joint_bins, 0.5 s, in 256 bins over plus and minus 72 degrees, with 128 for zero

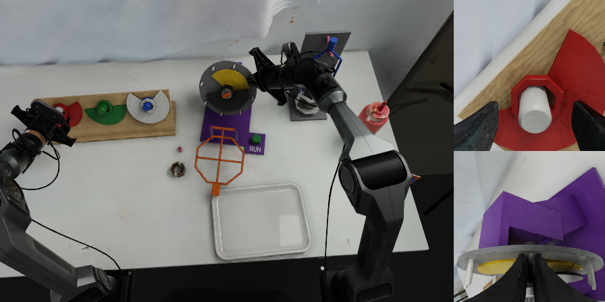R joints 16 121 -102 34 42 39, 525 -85 184, 49 51 -70, -49 -50 -71, 5. L joints 32 114 -61 64 -28 -2, 470 483 109, 85 4 -53, -33 -74 -59, 58. Camera -5 -8 871, 42 0 -91, -2 -100 -1

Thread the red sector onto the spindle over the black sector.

128 128 128 128 128 128 0 128 131 126 125 127 131 148
